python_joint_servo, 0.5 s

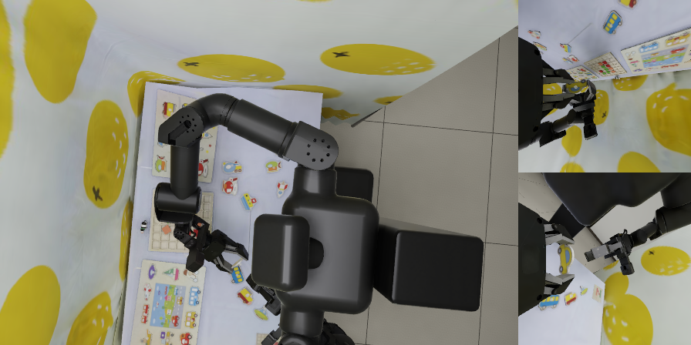R joints -89 -21 119 -104 -74 5 54, 168 99 218, -79 50 -35, 61 67 -43, 63. L joints 101 24 8 -155 94 8 -21, 117 141 240, 81 -51 -29, 31 -3 95, 22. Camera 129 -119 1473, 0 -5 -100, -100 -10 0
right.servo_j([-1.546, -0.363, 2.076, -1.816, -1.291, 0.081, 0.938])
right.gripper.move(0.063)
left.servo_j([1.759, 0.418, 0.145, -2.710, 1.640, 0.148, -0.363])
left.gripper.move(0.022)

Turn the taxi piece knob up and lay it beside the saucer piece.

right.servo_j([-1.474, -0.373, 2.055, -1.774, -1.388, 0.065, 0.947])
right.gripper.move(0.047)
left.servo_j([1.648, 0.444, 0.098, -2.611, 1.728, 0.187, -0.482])
